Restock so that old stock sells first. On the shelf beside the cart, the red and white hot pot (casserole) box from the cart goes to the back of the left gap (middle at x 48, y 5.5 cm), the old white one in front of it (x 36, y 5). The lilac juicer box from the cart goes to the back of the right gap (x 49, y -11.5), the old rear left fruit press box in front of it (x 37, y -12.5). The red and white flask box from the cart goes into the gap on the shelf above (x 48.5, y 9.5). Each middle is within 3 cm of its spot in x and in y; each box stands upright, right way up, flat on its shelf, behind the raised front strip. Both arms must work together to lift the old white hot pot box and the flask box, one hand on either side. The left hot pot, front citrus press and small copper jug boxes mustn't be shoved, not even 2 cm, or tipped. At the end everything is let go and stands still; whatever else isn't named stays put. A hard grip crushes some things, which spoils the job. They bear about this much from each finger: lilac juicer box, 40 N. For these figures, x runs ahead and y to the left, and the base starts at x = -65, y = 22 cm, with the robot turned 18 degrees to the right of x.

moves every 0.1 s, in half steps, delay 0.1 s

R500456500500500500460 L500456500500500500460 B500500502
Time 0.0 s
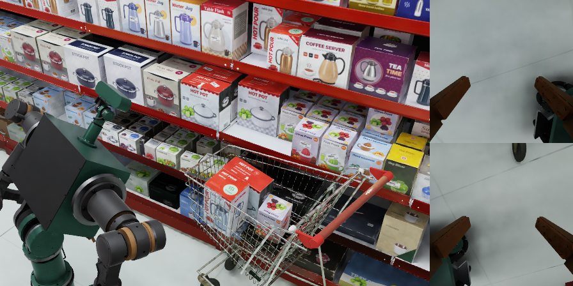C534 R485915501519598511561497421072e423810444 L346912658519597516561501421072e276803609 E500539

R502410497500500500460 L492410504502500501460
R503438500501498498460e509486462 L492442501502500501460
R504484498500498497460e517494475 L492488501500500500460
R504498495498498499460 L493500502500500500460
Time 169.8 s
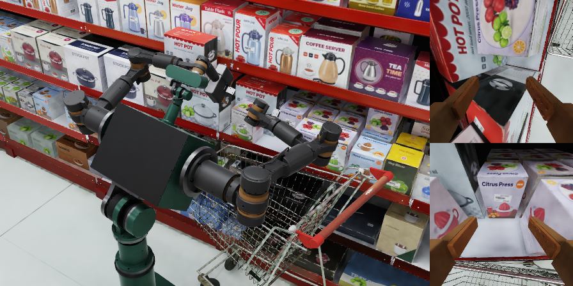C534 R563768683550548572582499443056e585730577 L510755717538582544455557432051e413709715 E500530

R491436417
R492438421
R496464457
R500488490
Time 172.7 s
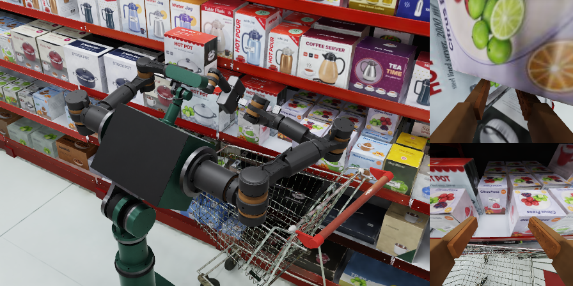C534 R561752664550547572582499443056e592719569 L525770719542581540453557433026e421718712 E500530

L523500484497504497500
L523502484497504497500
L523502484496504495500
L524502482496504495500
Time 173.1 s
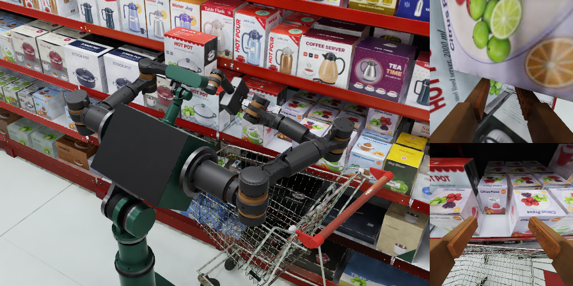C534 R561752664550547572582499443056e592719569 L529770716546581538453558433026e424719710 E500530

L524502482
L524500482497502497500
L524500482496504495500
L523502484496504495500
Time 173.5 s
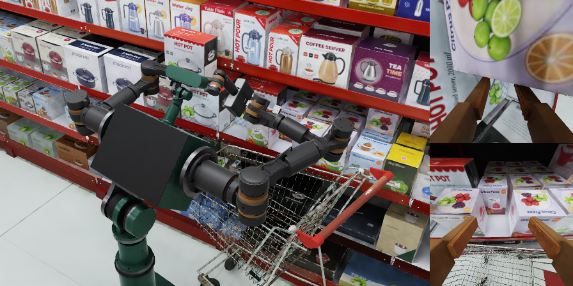C534 R561752664550547572582499443056e592719569 L535770712549580535453558433026e426720708 E500530

L522502482497504497500
L523500484499504496500
L524500482499504496500
L523502481497504497500
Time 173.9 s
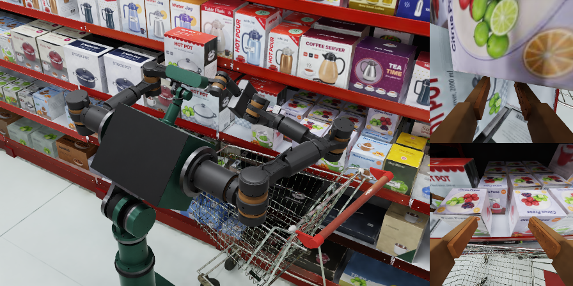C534 R561752664550547572582499443056e592719569 L539771709552579532453558433026e428721706 E500530

L524502482496504495500
L524502482496504495500
L520502483
L520500483497502497500
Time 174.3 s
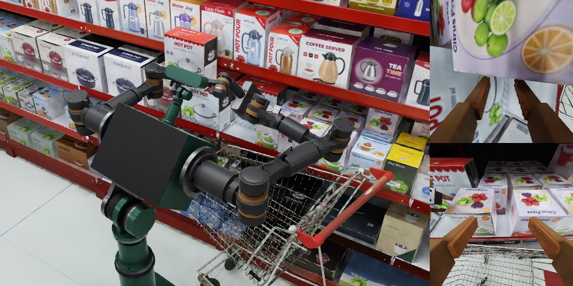C534 R561752664550547572582499443056e592719569 L544771705555578529453558433026e431722704 E500530

L523500484497504497500
L523502484497504497500
L523502481496504495500
L523500481496504495500
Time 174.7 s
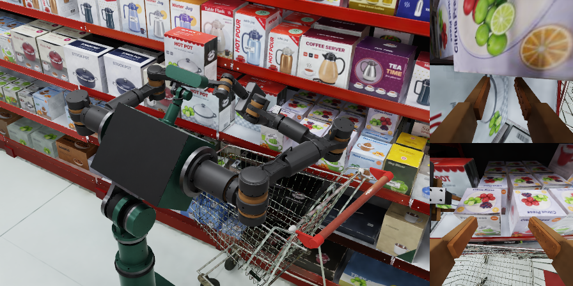C534 R561752664550547572582499443056e592719569 L549771702558577526453558433026e434723701 E500530

L523500484
L524502482497502497500
L522502482497504497500
L517502486497504497500
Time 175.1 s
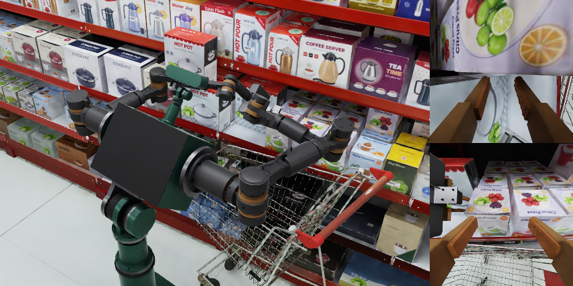C534 R561752664550547572582499443056e592719569 L554770699560576524453558433026e436724699 E500530

L515500487
L500494497
L487486506
L475454492
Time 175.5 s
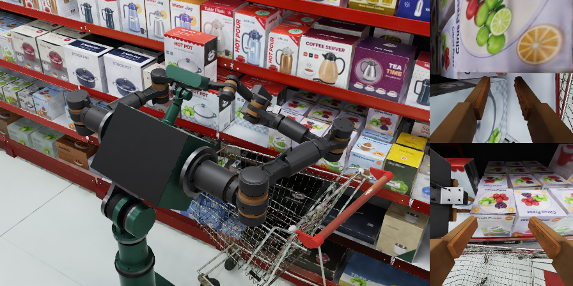C534 R561752664550547572582499443056e592719569 L556771697562576522453557433026e437724697 E500530

L468426474
L465426467
L459438466
L447434458
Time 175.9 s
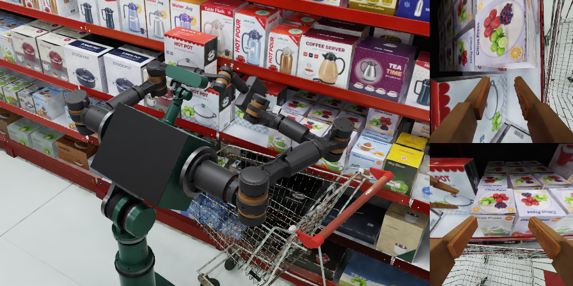C534 R561753664550547572582499443056e592719569 L549758692562576521453557433026e433716701 E500530

L438426450
L434424448
L435426450
L435426450
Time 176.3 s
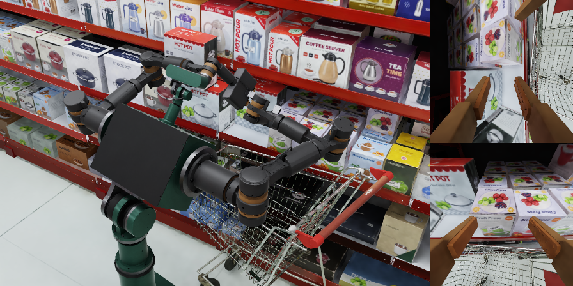C534 R561753664550547572582499443056e592719569 L537745682561576521453557433026e428708704 E500530

L434426448
L446438456
L459450466
L479474484
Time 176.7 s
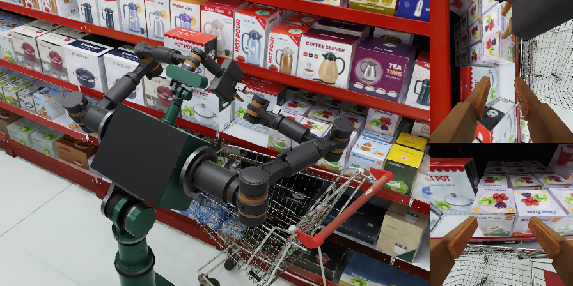C534 R561753664550547572582499443056e592719569 L523729671562576521453557433026e424698704 E500530

L496492495
hold
hold
L493498511503500497500e492504509
L477490542511498494500e470508527
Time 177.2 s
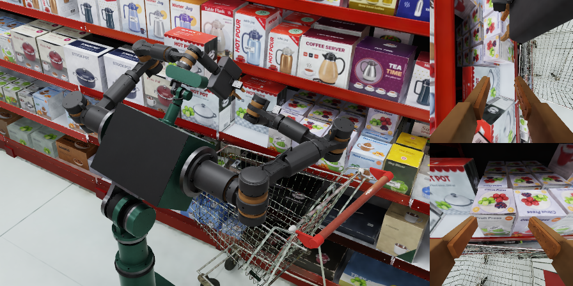C534 R561753664550547572582499443056e592719569 L521726670563575521453558433026e422696705 E500530

L454480582518496490500e444514549
L427472612524494485500e416522564
L402468630530492483500e392530574
L382464637534490482500e374538571
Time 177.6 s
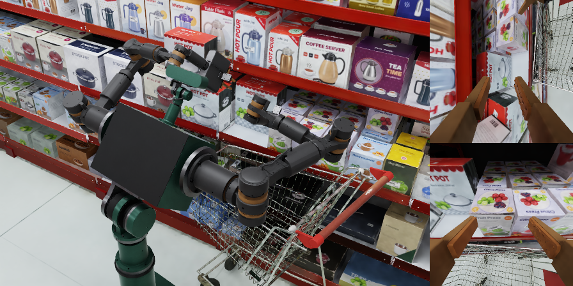C534 R561753663551547572582499443056e592719569 L509722688567565534461571442026e409699714 E500530

L366464629537488479500e362544562
L353468614539486481500e356548549
L348470592536484483500e361548532
L356474567531484484500e370546519
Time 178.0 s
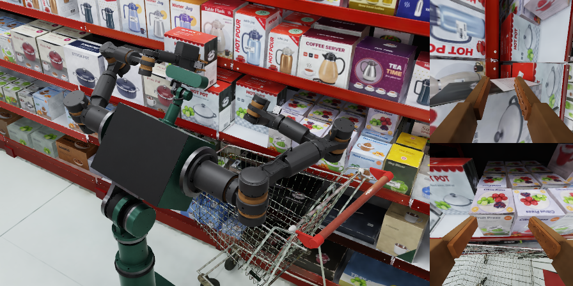C534 R561753663551547572582499443056e592719569 L484715711571545554474588460026e384707726 E500530

L375480547527486485500e387540508
L404486528521490491500e412532500
L442494514512494495500e449520498
L478498505e479510499
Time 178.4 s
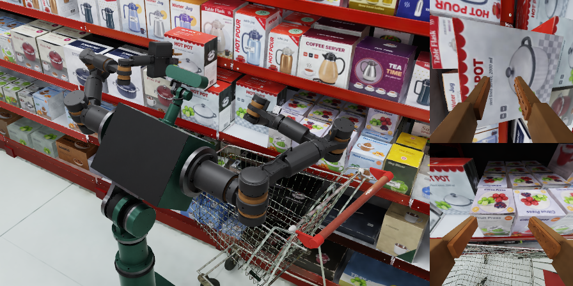C534 R561753664551547572582499443056e592719569 L458710722569525568487596477026e361715728 E500530

L496500501
hold
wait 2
L498498510500500497500e487510500
L485492533502500490500e452532495
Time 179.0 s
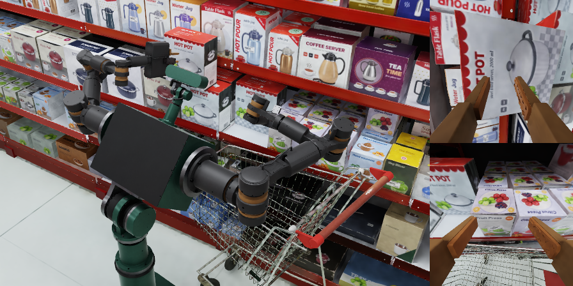C534 R561753664550547572582499443056e592719569 L455710722568523569488597479026e356717727 E500530

L467484564506496482500e412554487
L443480585512492480500e383566472
L423482592518490485500e365566453
L409486588524486491500e365556438
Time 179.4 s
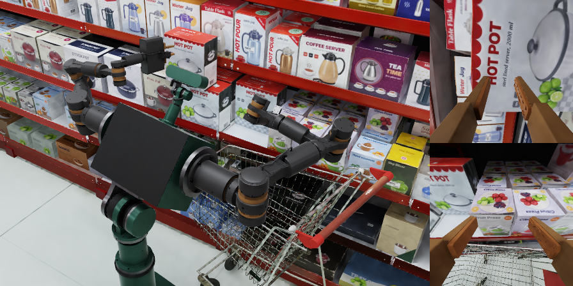C534 R561753663551547572582499443056e592719569 L448705735570508571501599488026e339727723 E500530

L409490573527486498500e380540431
L426498551524490504500e405524436
L452502530514492504500e441510458
L479504512504496502500e479502484
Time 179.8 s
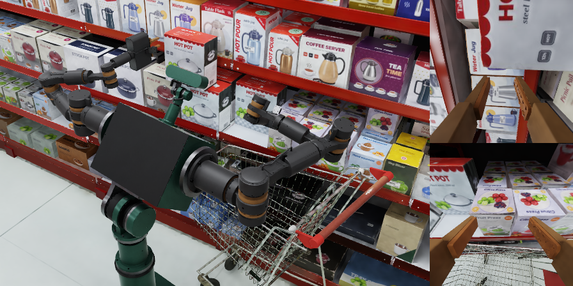C534 R561753663551547572582499443056e592719569 L433702747565494576503600505026e317735712 E500530

L497502503
L500502500
hold
hold
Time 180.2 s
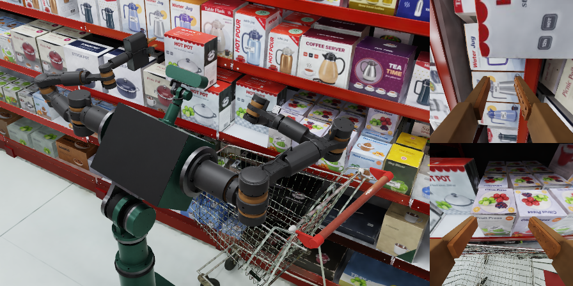C534 R561753664550547572582499443056e592719570 L429702748564493577502600507026e314736709 E500530

R494496508499496496500e497500505
R475480526498490481500e479494525
R447462546495482465500e453484549
R420446560492478452500e429476568
R401436566491476442500e412474575
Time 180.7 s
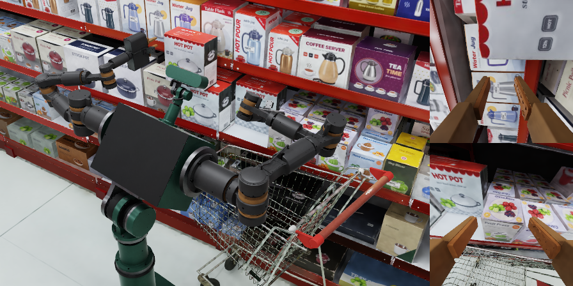C534 R556749669551542575585486450056e587718574 L430702748564493577502600507026e314736709 E500530

R384432564493476438500e401474574
R380436552493478438500e397474564
R388442538494482445500e404478551
R409454525497488459500e423484535
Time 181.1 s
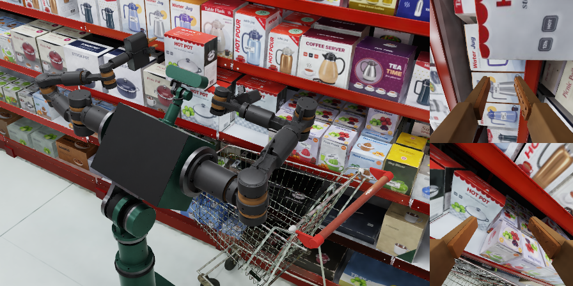C534 R531733683553521582574441467056e566712590 L430702748564493577502600507026e314736709 E500530

R443474513498494476500e450490521
R477492503498498491500e481496508
R496498501
hold
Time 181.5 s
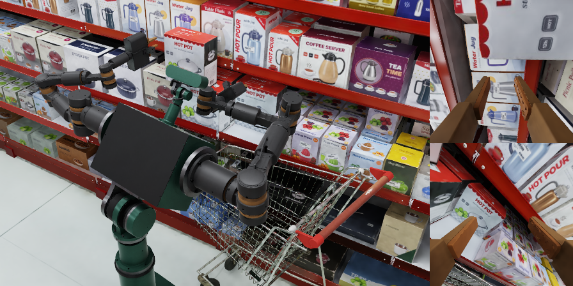C534 R521729685552514585566430471056e556710595 L430702748564493577502600507026e314736709 E500530

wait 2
R495498504499498496500e496500501
R481488518498494488500e488498505
R465474536496490480500e476496509
R450464549494484471500e465494511
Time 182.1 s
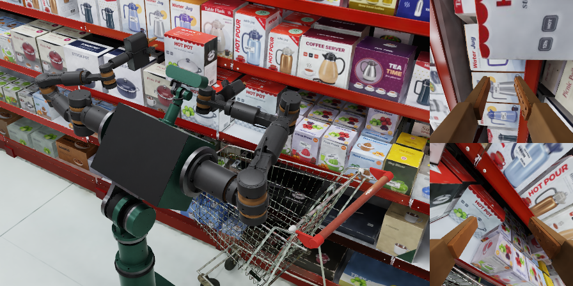C534 R519727688550512586561425474056e554710595 L430702748564493577502600507026e314736709 E500530

R438456557494482464500e459492513
R430450560494482458500e449490514
R425448560493482454500e446490513
R424448555495482453500e446492511
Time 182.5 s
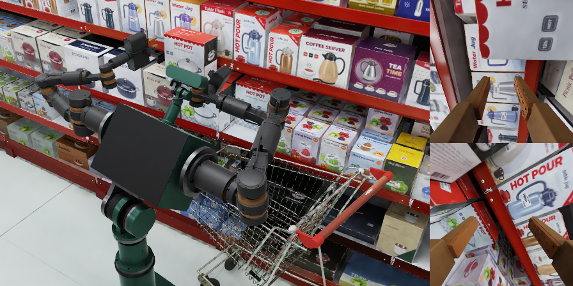C534 R508719699541504591543411484056e547708597 L430702748564493577502600507026e314736709 E500530

R426452548496484454500e448494509
R433456542496488457500e451494507
R443464534498490463500e458496506
R457474523500492472500e468496503
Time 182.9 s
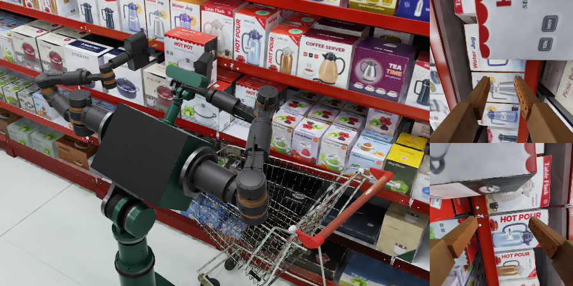C534 R493708710530495595510401492056e536707599 L430702748564493577502600507026e314736709 E500530

R475486513499496483500e481498502
R491496505e491500502
hold
hold
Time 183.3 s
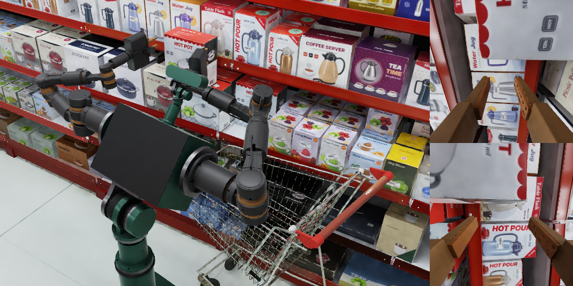C534 R487704713525492596496400492056e532706600 L430702748564493577502600507026e314736709 E500530

hold
hold
R502496512500502500466 L508498509
R505492522501502502466 L514498520500502503500
R505492525501502502475 L516496523
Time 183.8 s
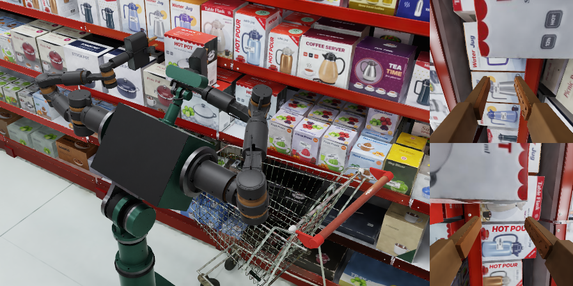C534 R487704715526491596497400492042e531706600 L430702750564493577502600507026e315736710 E500530

R505494522500504500487 L512496518500502500500
R507496521500502500495 L516498516
R509498521 L515500519
R512500521 L514498517
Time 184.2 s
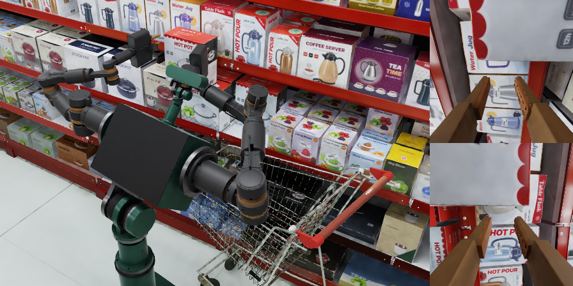C534 R488702720527491596497400492024e527707600 L433701754565494576502600507026e317735711 E500530

R511500520 L513498515
R508500516 L511498514
R509498514 L511498514
R507498512 L510498512
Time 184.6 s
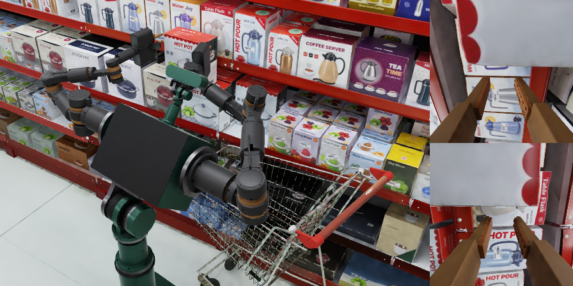C534 R491702723527491596497400491023e526707601 L436701757565494576502600506026e319735713 E500530

R506500511 L510500510
R506500511 L509500508
R506500511 L506500508
R502500506 L504500505
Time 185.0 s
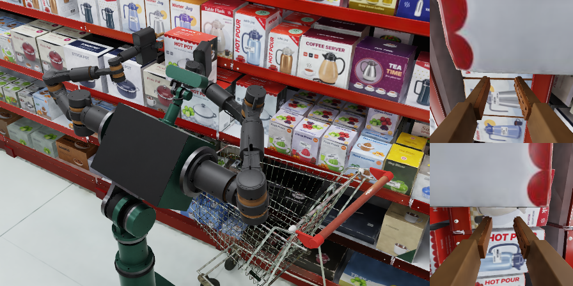C534 R492702726527491596497400491023e525707601 L438701759565494576502600507026e321735714 E500530

R498500504 L506498501
R495500507 L509500498
R494500505 L507500496
R495500504 L507500496
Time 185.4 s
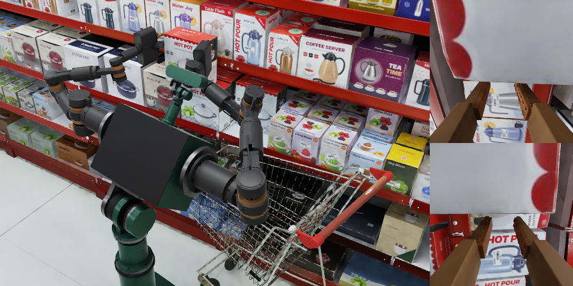C534 R491702727527491596497400491023e524707601 L439701759565494576502600507026e322735715 E500530

R495500504 L507500496
R495500504 L506500498
R495500504 L506500498
R495500504 L505500496
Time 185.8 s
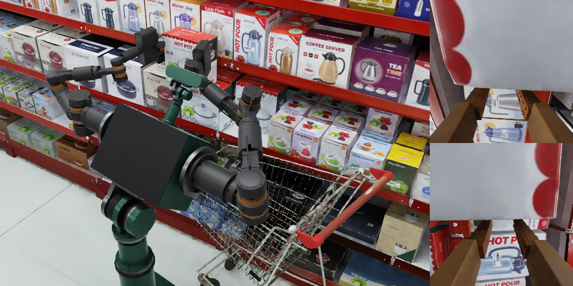C534 R491702728528491596497400491023e522708601 L440701760564494576501600507026e323735716 E500530

R497500503 L503500497
R496500501 L504500499
R494500502 L506500498
R494500502 L505500496
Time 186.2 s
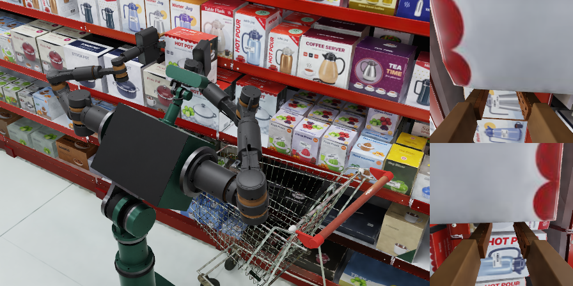C534 R491702728528491595497400491023e521708601 L440701760564494577501600507026e324735716 E500530

R494500502 L505500496
R494500502 L505500496
R494500502 L505500496
R493500504 L506500495
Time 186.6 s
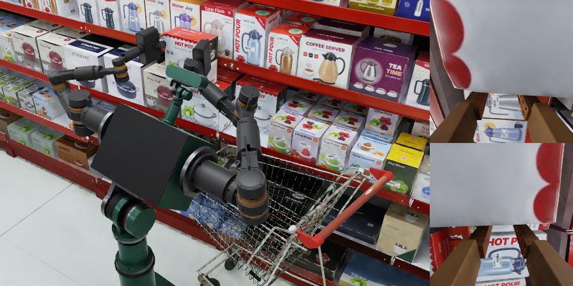C534 R491701729529491595497400491023e519708601 L441701760563494577501600507026e325735717 E500530

R493500504 L506500495
R494500499 L503500497
R494500499
R494500499
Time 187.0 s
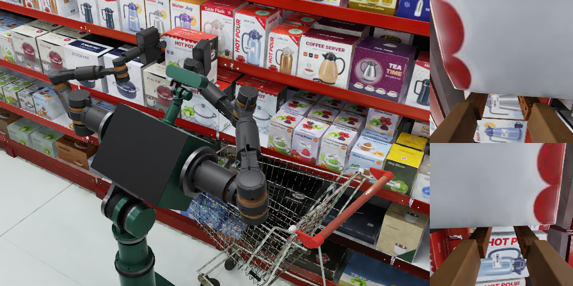C534 R491701729530491595496400491023e518708601 L441701760563494577501600507026e326735717 E500530

R494500499 L503500497
R494500499
R494500499
R494500499
R494500499
R488500505 L508500494
R482500510 L514500489
R481500508 L515500490
R487472490502500496500 L513472481502504499500
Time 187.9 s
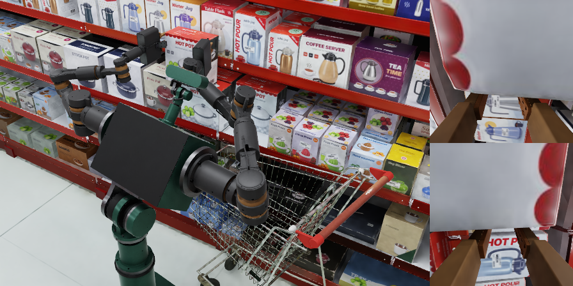C534 R492701730532491594496400491023e516707600 L441701760562493579502600507026e328734718 E500530

R492442475503500495500 L513446471503504495500
R490458482 L509458477503504495500
R489486493 L507486486
R489498499 L505500493
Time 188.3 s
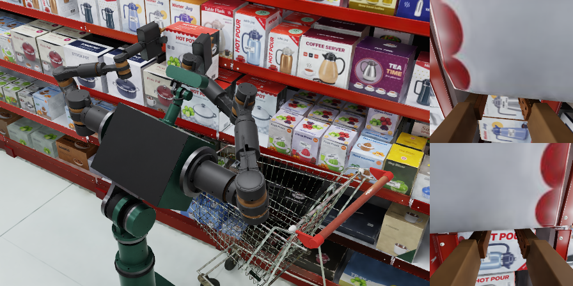C534 R493694728533489594494401490023e517704600 L442694758562491578503600508026e331732720 E500530

R487498500 L505500493
R487498500 L505498493
R486498499 L505498493
R487498497 L505498493
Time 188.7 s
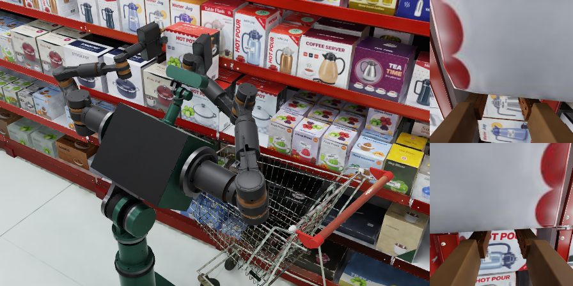C534 R493695728533489594495401491023e517704600 L443695757562492578503600508026e330733720 E500530

R489498499 L505498493
R487498500 L505498493
R486498499 L505498493
R487500500 L505498493
R487498500 L505498493
R498498491 L514500486
R506500485 L523500481
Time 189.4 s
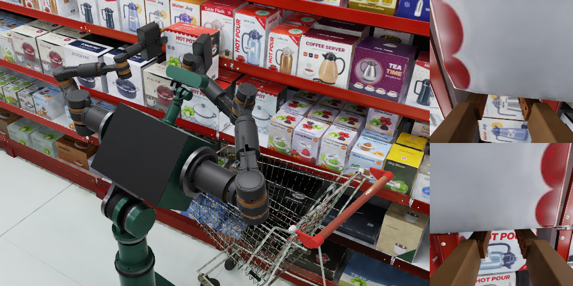C534 R493695727533489594495401491023e518704600 L443694757562492578503600508026e331732720 E500530

R512500483 L528500477
R512500483 L528498477
R513498484 L529498476
R513498484 L529500476
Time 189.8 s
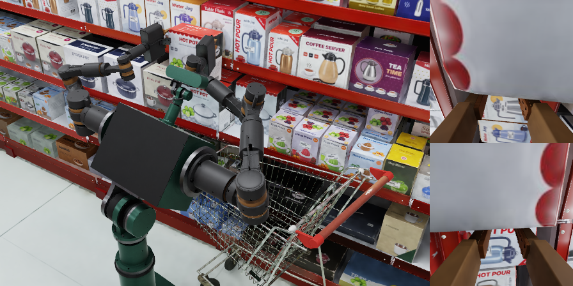C534 R497695724533489594495401491023e526704600 L447695754562492578503600508026e336731723 E500530

R513498481 L528500474
R509500485 L522500479
R507500486 L525500480
R510500484502498499500 L526500478
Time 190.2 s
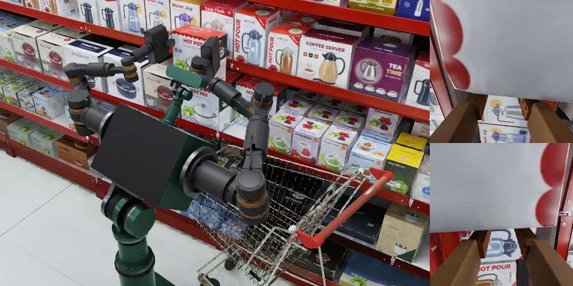C534 R501695721533489594494401491023e532703599 L451695751562492578503600508026e342730725 E500530

R512498483 L529498476502502499500
R512498483 L529498476
R514500483 L528500474
R513500484 L527500476
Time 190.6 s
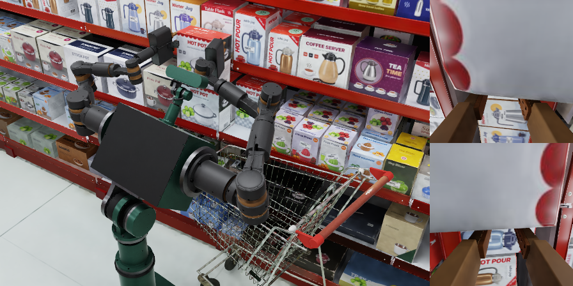C534 R506695717533489594494401490023e539703598 L456695748562491578504600508026e349729727 E500530

R513498484 L528500477
R512498483 L529500476
R504498489 L519500482
R504500489 L519498482
